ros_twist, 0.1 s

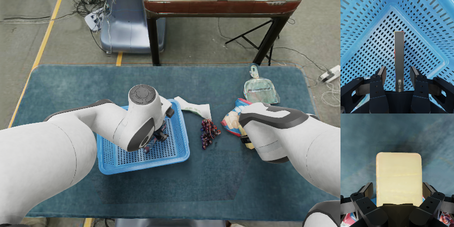R 518 -345 38, 26 15 -95, -49 87 0, 85. L 485 61 79, -1 0 -100, -56 -83 1, 42. Camera 234 -24 853, 41 3 -91, 4 -100 -1

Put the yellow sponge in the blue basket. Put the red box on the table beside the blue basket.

right_twist: {linear: {x: 0.000, y: 0.000, z: 0.000}, angular: {x: 0.00, y: 0.00, z: 0.00}}
right_gripper: {position: 0.085}
left_twist: {linear: {x: -0.018, y: 0.007, z: 0.011}, angular: {x: 0.00, y: 0.00, z: 0.00}}
left_gripper: {position: 0.042}
